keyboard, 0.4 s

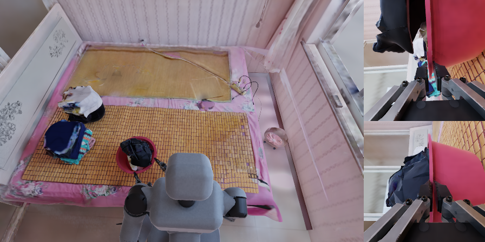R -201 1405 577, -75 1 66, 0 100 -1, 9. L -338 1403 464, -49 1 87, 0 100 -1, 9. Camera 1529, 0 84 55, 100 0 0

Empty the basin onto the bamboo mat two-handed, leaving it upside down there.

R> d1 f1 w1 x9 L> f1 x9
